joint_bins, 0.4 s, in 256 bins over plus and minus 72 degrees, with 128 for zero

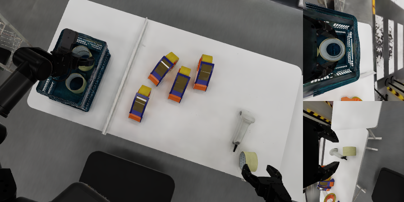R joints -51 -103 92 -109 101 -14 -4, 317 -510 144, 49 12 -86, -24 97 0, 80. L joints -41 46 -44 -76 73 51 20, 567 336 85, 49 -5 -87, -9 -100 0, 85. Camera 235 -78 1293, 18 4 -98, 30 -96 1

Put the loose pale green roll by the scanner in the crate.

132 141 137 144 130 142 127 205 128 128 128 128 128 128 128 245
